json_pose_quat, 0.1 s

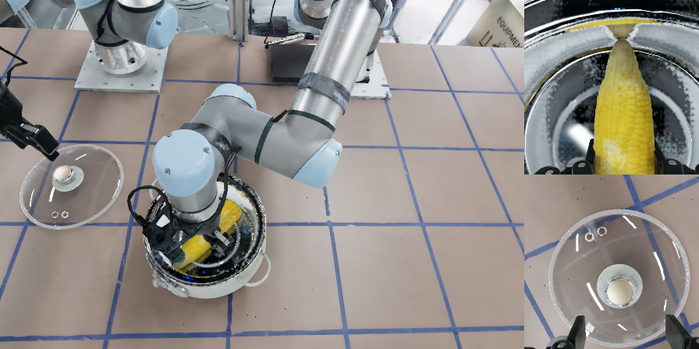R 448 -406 160, -1 0 -100, -39 -92 0, 68. L 604 -58 71, 0 0 -100, -66 -75 0, 45. Camera 815 17 707, -50 7 -87, 2 100 6
{"right": {"position": [0.448, -0.406, 0.160], "rotation": [0.001, -0.980, 0.197, 0.005], "gripper": 0.068}, "left": {"position": [0.604, -0.058, 0.071], "rotation": [0.001, -0.936, 0.352, 0.001], "gripper": 0.045}}

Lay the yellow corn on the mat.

{"left": {"position": [0.604, -0.058, 0.107], "gripper": 0.005}}
